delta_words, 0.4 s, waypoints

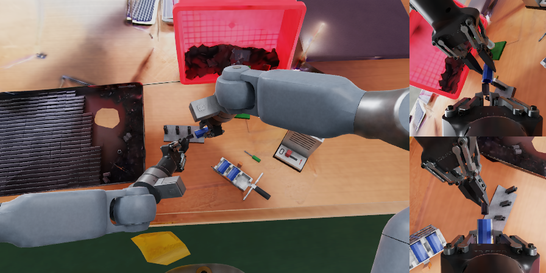R 3 780 386, -24 96 13, -37 -21 90, 26. L -47 780 362, 35 47 81, 36 74 -58, 12. Camera 901, 1 90 43, 100 -1 0

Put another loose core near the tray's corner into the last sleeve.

R right 0 close 26 L right 6 down 1 away 2 tipright 1 close 12
